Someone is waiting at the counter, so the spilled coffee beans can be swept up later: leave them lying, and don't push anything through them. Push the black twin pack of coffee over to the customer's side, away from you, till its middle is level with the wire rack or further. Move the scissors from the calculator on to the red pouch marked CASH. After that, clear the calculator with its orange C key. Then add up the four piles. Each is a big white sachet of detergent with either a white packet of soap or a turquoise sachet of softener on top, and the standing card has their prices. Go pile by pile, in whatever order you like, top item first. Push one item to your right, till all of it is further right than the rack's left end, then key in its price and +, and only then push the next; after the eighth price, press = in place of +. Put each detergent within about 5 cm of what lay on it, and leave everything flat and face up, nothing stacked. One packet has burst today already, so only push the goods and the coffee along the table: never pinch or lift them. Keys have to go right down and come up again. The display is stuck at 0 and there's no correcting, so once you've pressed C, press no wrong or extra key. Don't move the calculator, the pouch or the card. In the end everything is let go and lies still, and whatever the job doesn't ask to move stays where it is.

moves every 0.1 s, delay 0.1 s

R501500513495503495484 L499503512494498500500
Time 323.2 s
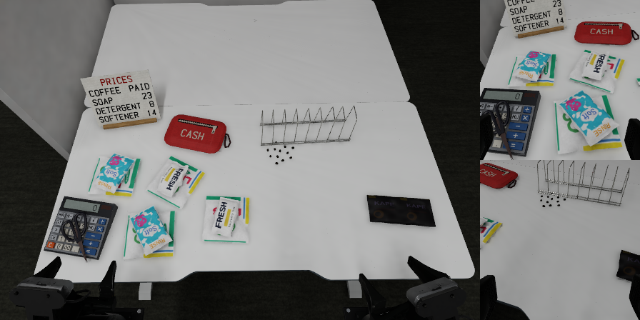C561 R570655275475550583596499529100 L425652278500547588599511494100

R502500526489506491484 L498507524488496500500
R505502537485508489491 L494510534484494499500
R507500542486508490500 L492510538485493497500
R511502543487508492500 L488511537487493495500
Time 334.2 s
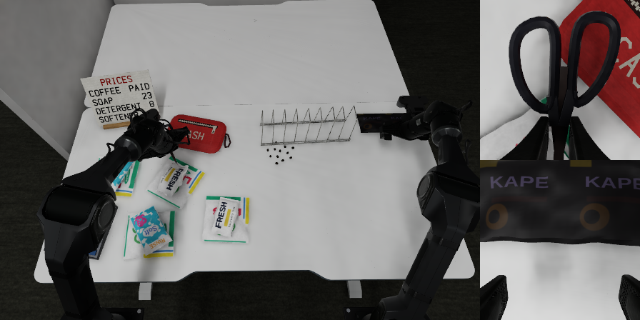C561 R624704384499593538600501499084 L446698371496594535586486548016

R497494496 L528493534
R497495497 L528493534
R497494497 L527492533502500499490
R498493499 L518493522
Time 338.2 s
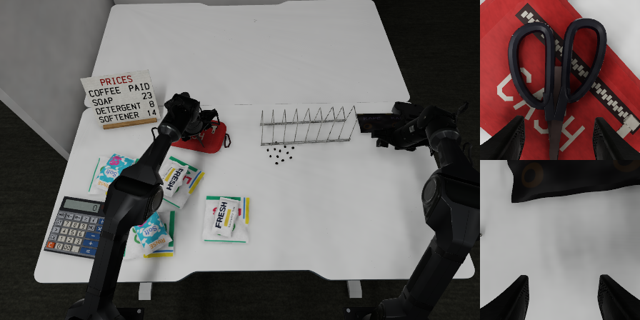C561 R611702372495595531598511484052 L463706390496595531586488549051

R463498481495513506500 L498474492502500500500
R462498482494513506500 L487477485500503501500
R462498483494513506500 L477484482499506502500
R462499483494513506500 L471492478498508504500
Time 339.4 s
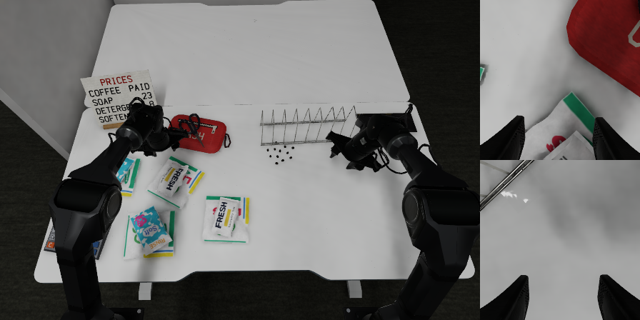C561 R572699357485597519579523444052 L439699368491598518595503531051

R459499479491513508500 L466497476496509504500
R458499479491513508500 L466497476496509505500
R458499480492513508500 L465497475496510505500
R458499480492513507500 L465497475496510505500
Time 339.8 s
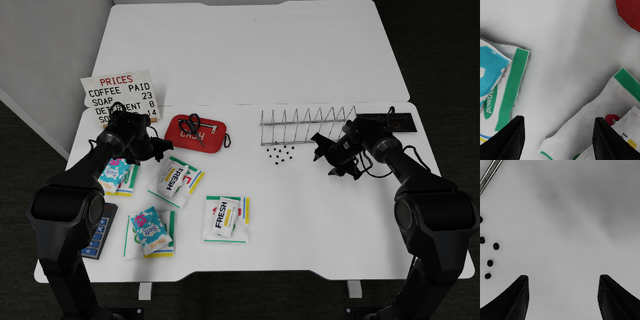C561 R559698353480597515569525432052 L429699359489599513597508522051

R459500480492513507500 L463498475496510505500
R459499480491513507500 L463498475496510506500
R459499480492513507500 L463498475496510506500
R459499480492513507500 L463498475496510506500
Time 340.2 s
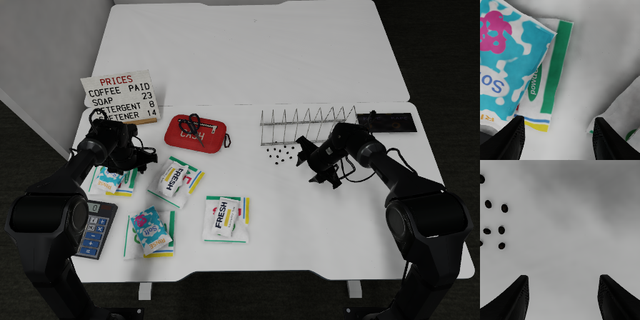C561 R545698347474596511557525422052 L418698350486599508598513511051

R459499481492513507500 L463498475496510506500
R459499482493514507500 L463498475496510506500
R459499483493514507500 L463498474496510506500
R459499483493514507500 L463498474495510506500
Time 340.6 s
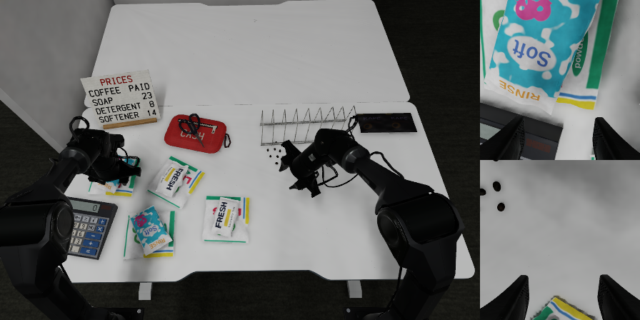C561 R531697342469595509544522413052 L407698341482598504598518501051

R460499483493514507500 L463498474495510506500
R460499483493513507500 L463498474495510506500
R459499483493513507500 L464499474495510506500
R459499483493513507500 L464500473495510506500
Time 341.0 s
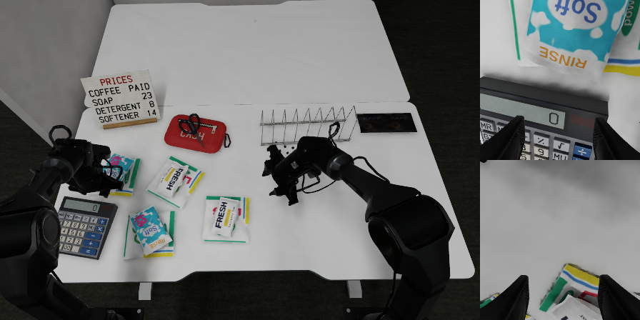C561 R518696337463592508529520407052 L396697332477597500597523490051

R459500483492514507500 L464501473495510506500
R460502483492514507500 L463501473495511506500
R460503483492514507500 L463501474495511506500
R460504483492513506500 L463502474495511506500
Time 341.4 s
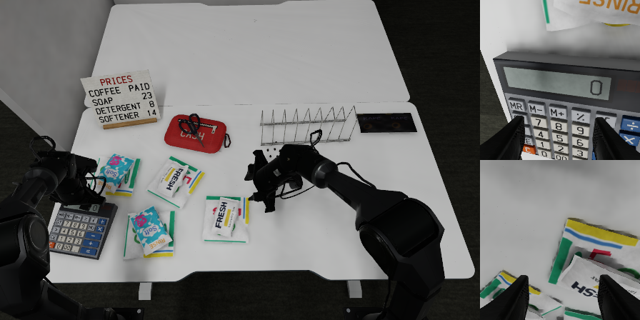C561 R504694333456589509514517402052 L385698323472596496594527479051

R460506482491513506500 L464503473495510505500
R459508482491513506500 L464505473495510505500
R458507484492514506500 L464505473495510506500
R471505491494510504500 L475503483496508505500
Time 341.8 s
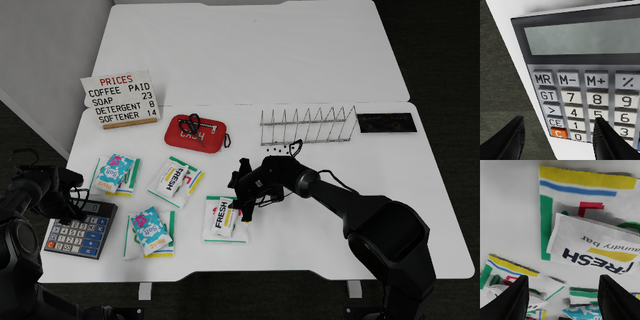C561 R491695327451587509500510401052 L374699314467594493590529468051

R474506492495509504500 L477503484497507504500
R475507493495508504500 L478503485497507504500
R475508494496509504500 L478504484497507504500
R480506494496506503500 L484503489497505503500
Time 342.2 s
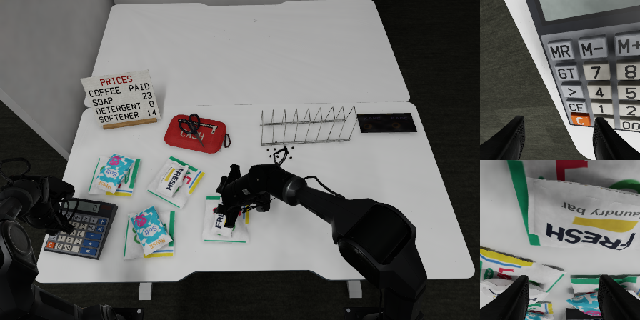C561 R483696324448585510490506401052 L366700309463593492587531461051

R484507495497505503500 L487503491498505502500
R486507496497505502500 L488503492498504502500
R487508497497505502500 L488504491498504502500
R488509496497504501500 L489504492498504502500
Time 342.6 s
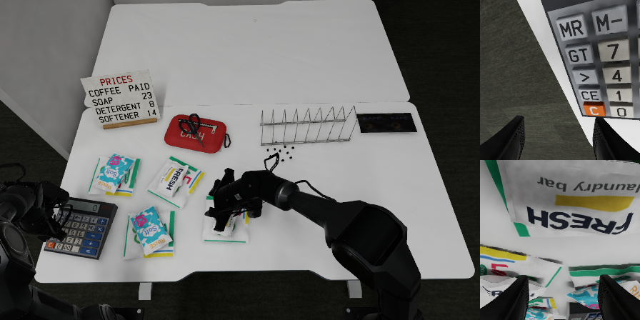C561 R478697323446584512484504401052 L362701306461592492585532457051

R489508496497503502500 L490504492498504502500
R489508497497503502500 L491504493498504501500
R489507497497503501500 L491505493498503501500
R490508497497503501500 L492505493498503501500
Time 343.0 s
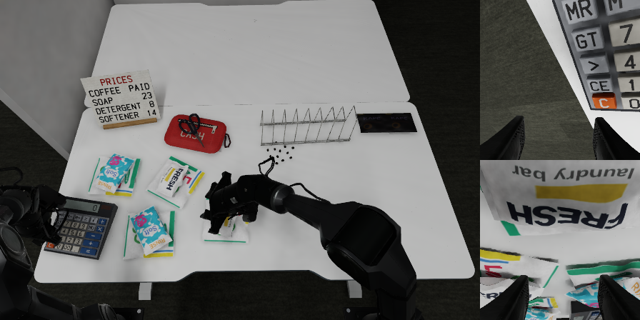C561 R475699322445583512481501402052 L360701304459591492583533455051

R492506498498502501500 L494505494498503501500
R495505499 L496505496
R497504500 L498504498
R497505500 L498504498
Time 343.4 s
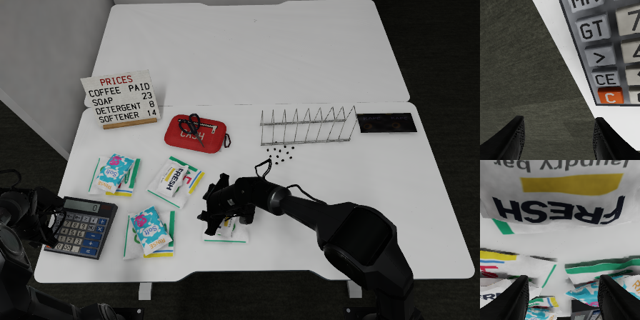C561 R473699321444582512479500402052 L358701303458591492582533453051

R498505499 L499504498
R498505499 L499504498
R498504499 L499504498
R498502500 L499503499
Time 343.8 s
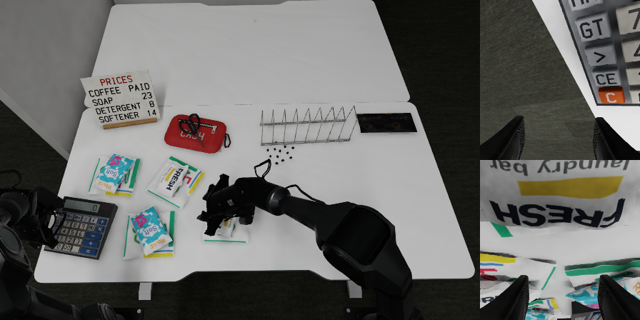C561 R473700321444582512479500402052 L358702303458590492581533452051

hold
hold
hold
hold
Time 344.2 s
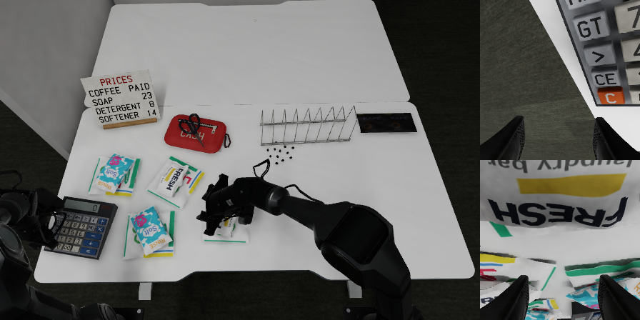C561 R473700321444582512479500402052 L358702303458591492581533452051

hold
L503504499
L506508498
L506512498
L504513500
L502509502
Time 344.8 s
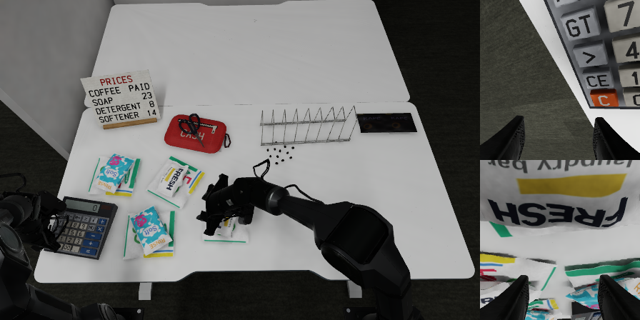C561 R473701321444582512479500402052 L358705301458590491581532452051

L502508502
L502507502
L502509502
L502508502
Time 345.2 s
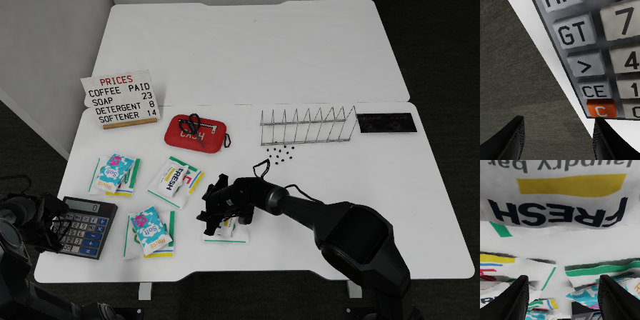C561 R473701321444582512479500402052 L358708301458590491581533452051

L502508502
L502508502
L503508501
L503506501
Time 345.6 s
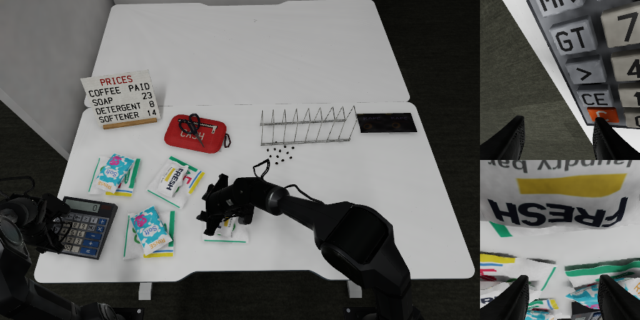C561 R473701321444582512479500402052 L358709301457590491581533452051

L504506501
L504506501
L504506501
L504506501
L504506501
L504506501
L504506501
L504500501
L504494501
R502510502 L504484501
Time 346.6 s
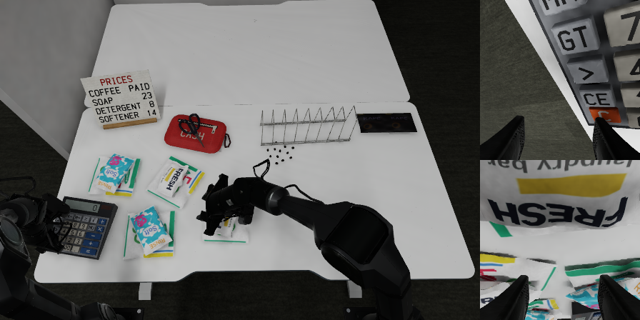C561 R473701321444582512479500402052 L358709301457590491581534451051

R504521504500499500500 L504473501
R504526504 L515474506
R504527504 L525480509
R511520503501500498500 L536488511
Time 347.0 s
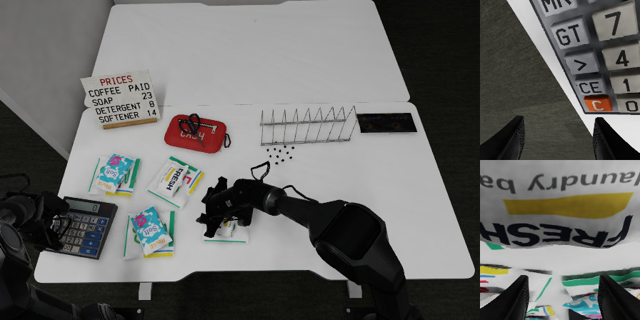C561 R472706321443582510481498402052 L361705303459591492580532450051

R517514502500501496500 L541492510501497500500
R523508501500501495500 L529494505500496500500
R527505500500501495500 L515494501501496500500
R534502498501500494500 L505493498501497501500
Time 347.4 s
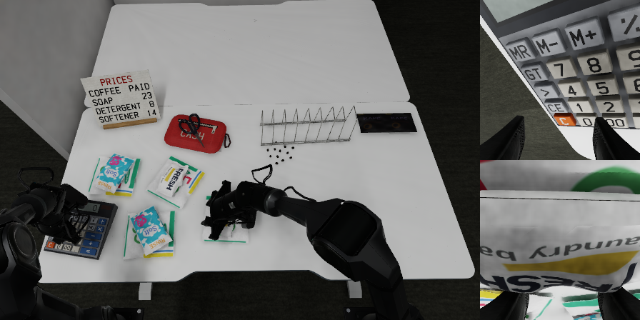C561 R475710320446584509481498402052 L372704306458591493580533449051

R539500497501500494500 L502493497
R545500496500499493500 L501493497
R548501496500499493500 L500493498
R547501495500499493500 L500495498
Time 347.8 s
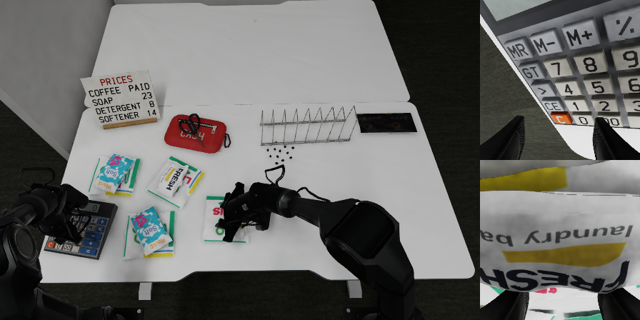C561 R487710319451587508480498402052 L372703306458591493581533451051

R545502493500498493500 L500497498
R539503493500498494500
R534504494500497494500
R530504495500498495500
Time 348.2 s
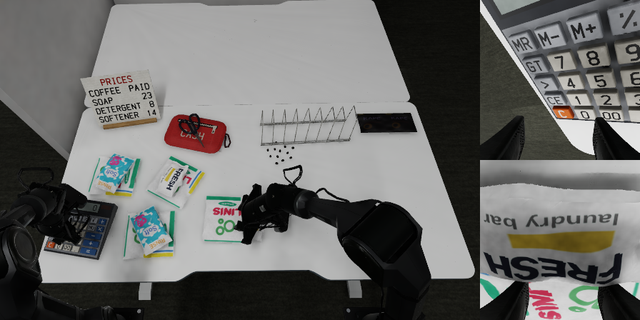C561 R499711317457590507479498402052 L372702305458590492581534452051

R528505495500498496500
R526508495500498496500
R525511495500498496500
R528509495500498496500
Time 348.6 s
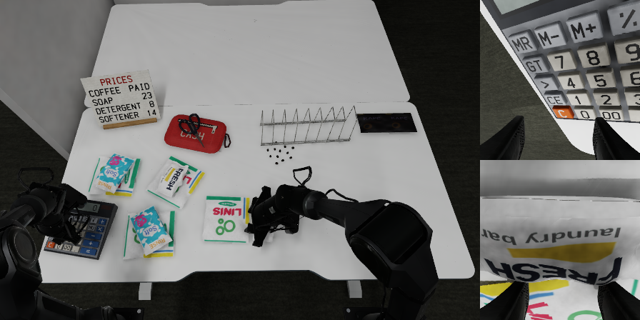C561 R506713315461592506481498402052 L372702305458590492581534452051

R531506496501499495500
R538503495500499494500
R544503494500499493500
R549503493500499494500
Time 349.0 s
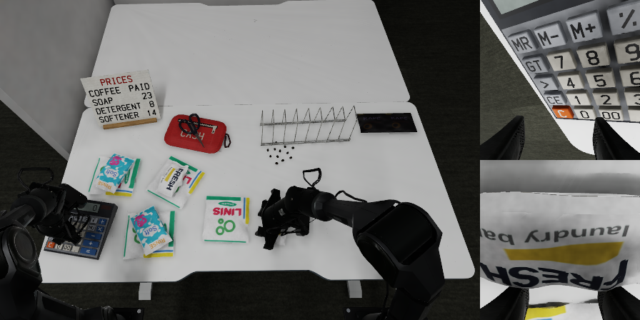C561 R515715314464593505482498402052 L372702305458590492581534452051

R551502492500499494500
R551502491500498495500
R551502490500497496500
R550502490500497498500
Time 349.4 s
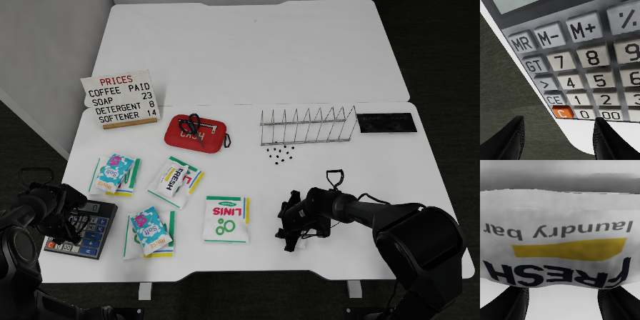C561 R529715312469595505481499402052 L372702305458590492581534452051

R549502489500497499500
R548501488499497499500
R548501487499497500500
R547501487499497500500
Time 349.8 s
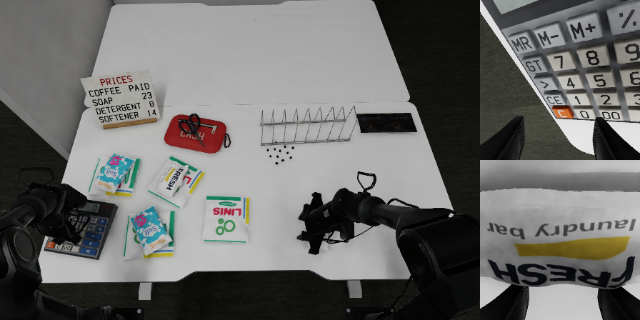C561 R544715310470595505483500401052 L372702305458590492581534452051

R547501488500497500500
R546501488
R546501488499497500500
R545500488499496500500
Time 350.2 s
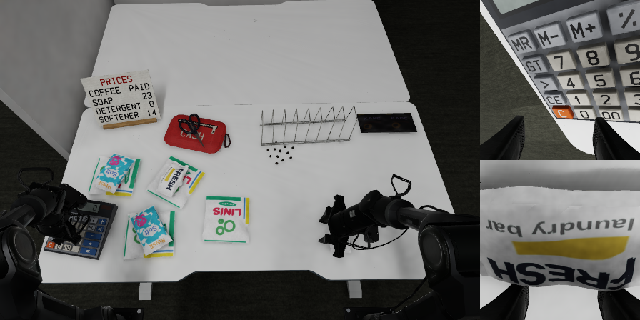C561 R559715308469595505483500401052 L372702305458590492581534452051

R545500487499496499500
R545500487499495499500
R545500488500495499500
R546500489500495500500
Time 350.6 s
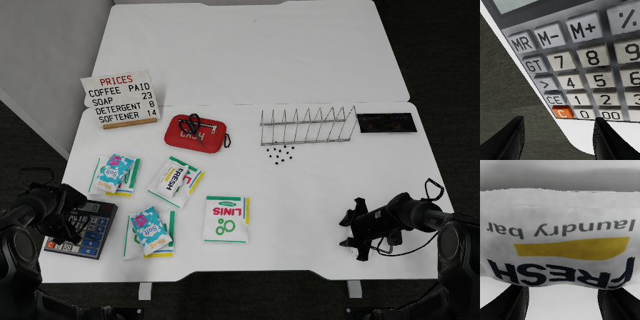C561 R573715306469595504485499401052 L372702305458590492581534452051

R546500492500495500500
R545500492500495500500
R545501491499495500500
R545501491499495500500
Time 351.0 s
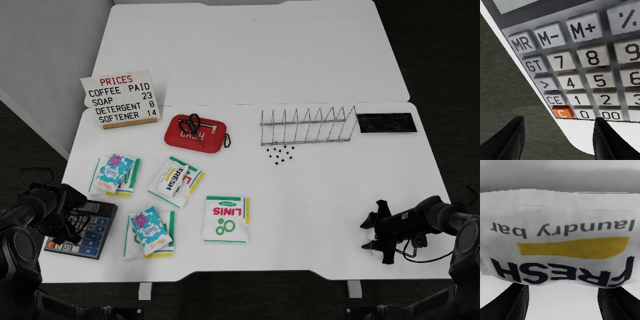C561 R588714304469595504487500401052 L372702305458590492581534452051

R545501491499495500500
R545501491500495500500
R545501492500495500500
R545501492499495500500
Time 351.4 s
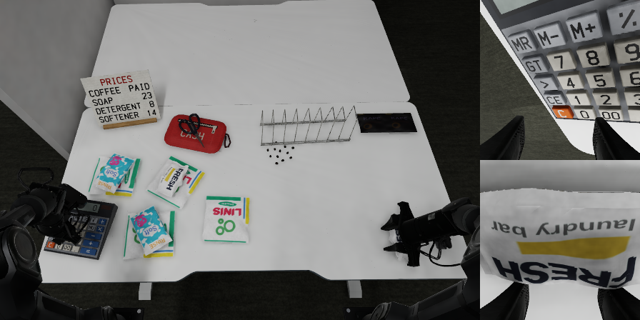C561 R602714302468595503490500401052 L372702305458590492581534452051

R544501492499494500500
R542501492499494500500
R540500492499494500500
R533500493499495500500
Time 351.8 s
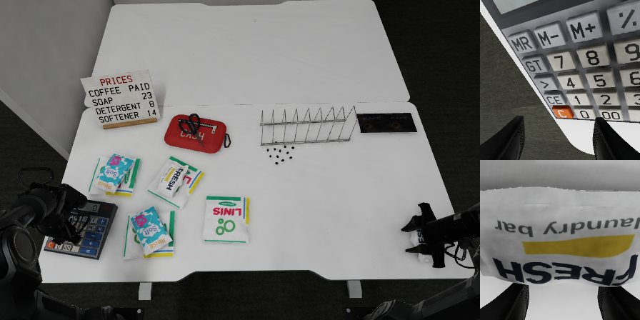C561 R617715301468595502494500400052 L372702305458590492581534452051

R527501493499496501500
R520501494499497501500
R515501494499497501500
R506499495
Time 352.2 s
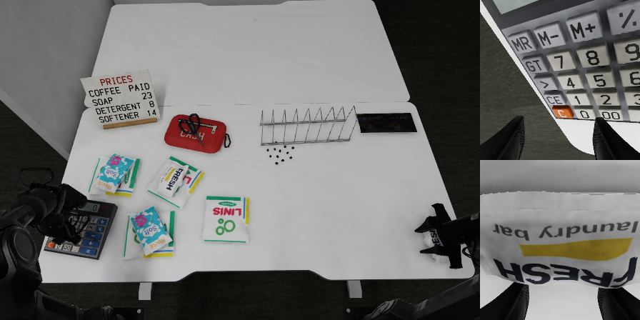C561 R625714301468595501496500400052 L372702305458590492581534452051

R499498495
R492489495
R487483495
R485479494
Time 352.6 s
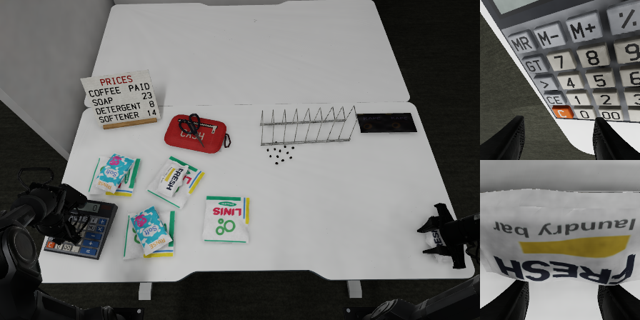C561 R626713301468595501497500400052 L372702305458590492581534452051

R488485494
R490487494
R491488494
R491488494
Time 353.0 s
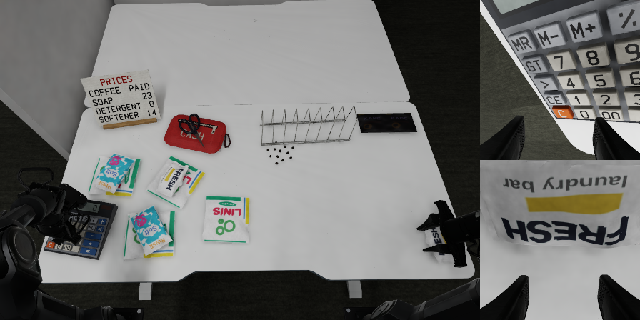C561 R623708301468595501498501400052 L372702305458590492581534452051

R492489494
R492490494
R493490494
R493490494
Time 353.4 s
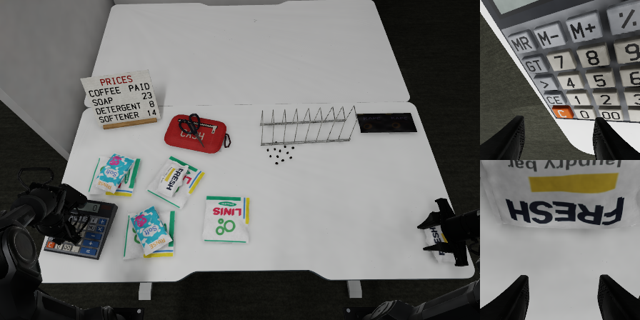C561 R622705301468595501498501400052 L372702305458590492581534452051

R493491494
R494494495
R496497495
R496499495
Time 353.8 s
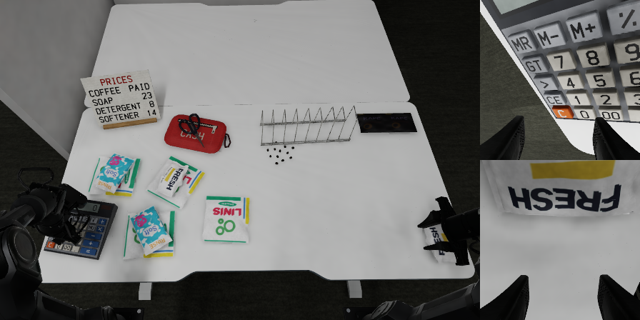C561 R621703301468595501498501400052 L372702305458590492581534452051

R497499495
R497499495
R497499495
R497499495
R498499497
R499499498
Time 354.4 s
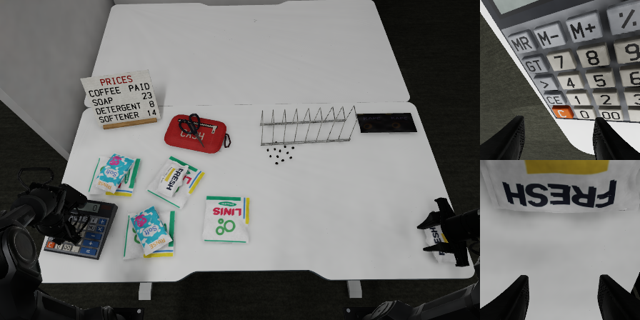C561 R620702300467595500499500400052 L372702305458590492581534452051

hold
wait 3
R487501501 L501507500
R474501501500500501500 L501515500
R463501503 L501520500
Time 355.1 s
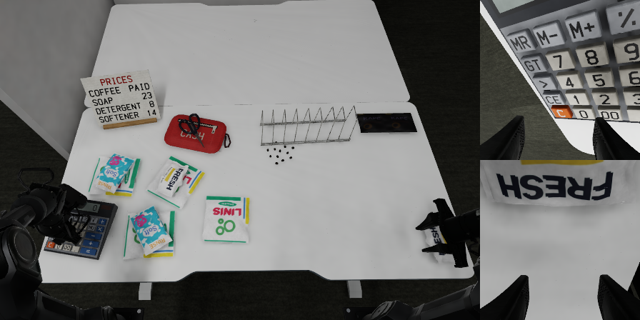C561 R617702299467594499499499400052 L372703305458590492581534453051

R461501505502501501500 L500523502
R460501507502502501500 L501521503
R460501507503503502500 L502519503
R459501507502503502500 L502512503
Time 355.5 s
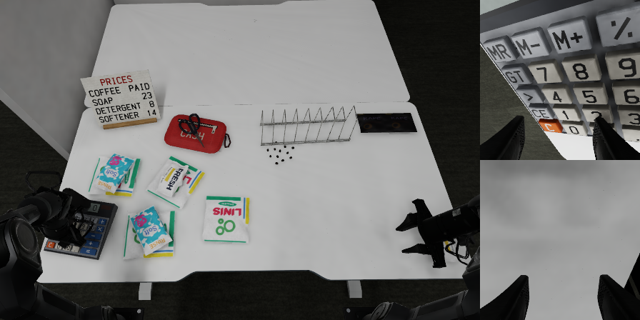C561 R604702299465594498501498400052 L372708304458590491582534454051

R459500508502502501500 L502508502
R459500508502502501500 L501493502
R459501508502502501500 L500480502
R459501507502503502500 L512481500
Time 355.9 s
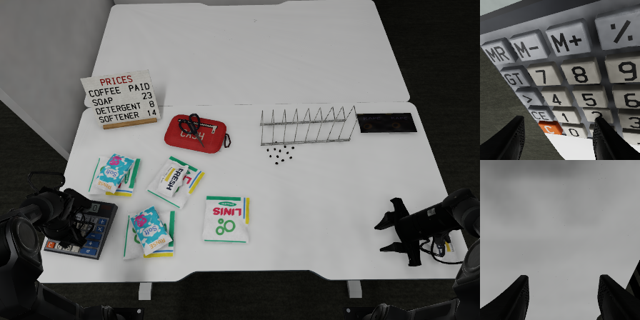C561 R590702300463593498501498400052 L373708305457590492581534453051

R458501507502503502500 L523487499
R458501507502503502500 L520499498
R458501507502503502500 L512508497
R458501507502503502500 L504514498
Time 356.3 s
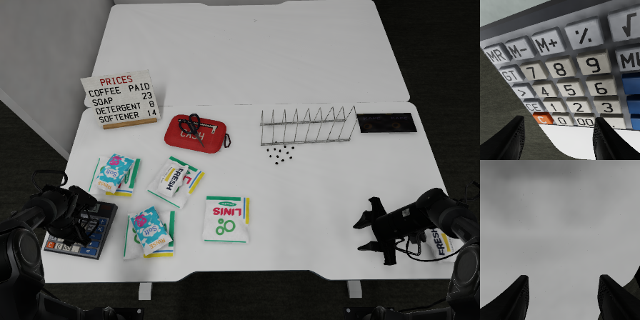C561 R576702301461592498501498400052 L378704305458590493581534451051

R458501508502503502500 L501518500
R458501508502503502500 L501520501
R458500507502503502500 L502518503
R458500507501503502500 L502511503
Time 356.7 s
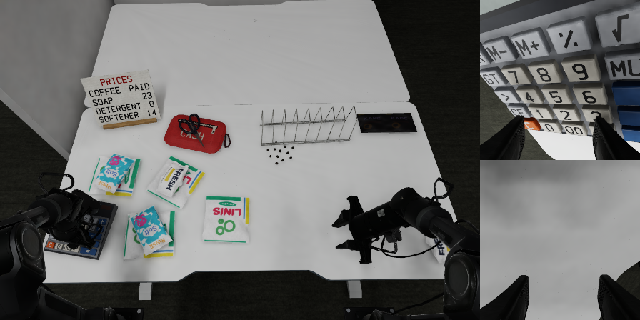C561 R562702302459591499501499400052 L378708303458590491582534454051

R457500507501503502500 L502508502
R457501507501504502500 L501493501
R457501507501504502500 L500480501
R457502508501504503500 L509481500
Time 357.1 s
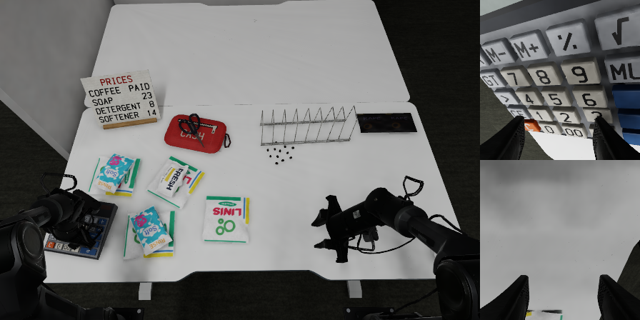C561 R548702302458591499500499400052 L379708304457590492581534453051

R457502509501503503500 L517487500
R456502511501503503500 L524495498
R455501512501503502500 L528499496
R455501511501504502500 L519504495
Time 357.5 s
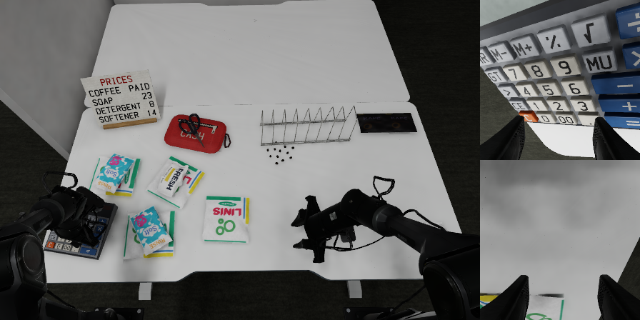C561 R534702303456590499500499400052 L384704304458590493580534451051

R455501511501504502500 L510508496
R455502510501503503500 L503513498
R455502511501503503500 L500518500
R454502511502503503500 L501520502
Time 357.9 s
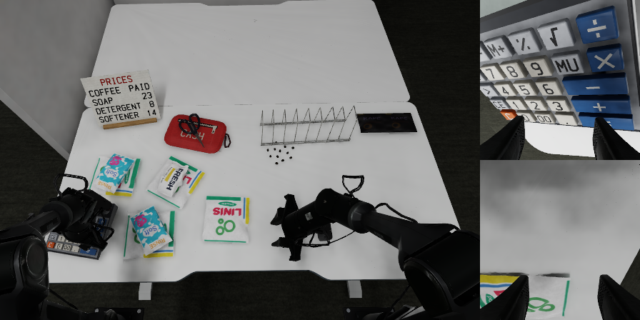C561 R520703304454589499500499400052 L388706302458590492582534453051

R454501512502503503500 L502519503
R454501512501503503500 L502511503
R454501513501504503500 L502507501
R454502514501504502500 L501493501
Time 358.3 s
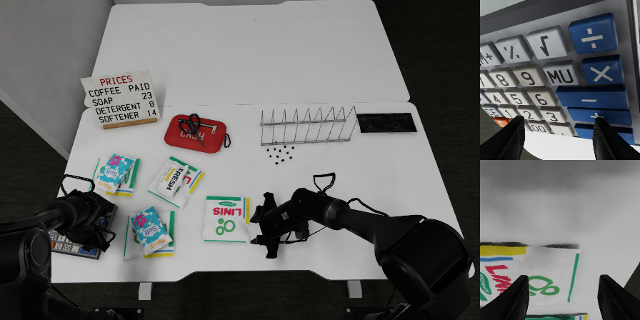C561 R506703306452588500499500400052 L388709302457590492581535453051

R454502515501503502500 L500479501
R455502516501503502500 L500478501
R456502516501502502500 L499481501
R456502517501502503500 L489489509
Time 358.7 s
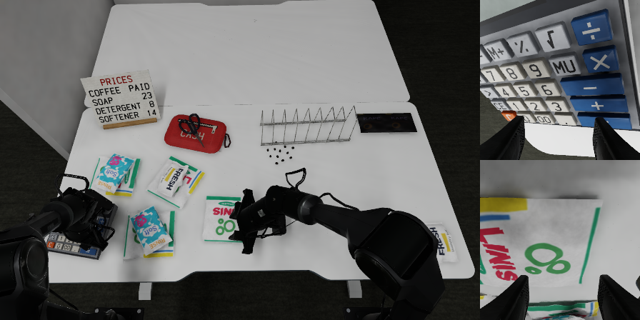C561 R492703309450587500497499400052 L389704302458590493581534452051

R456502517501502503500 L480492517
R459502516501501502500 L475494523
R464502514501501502500 L476498520
R470503512 L479500516
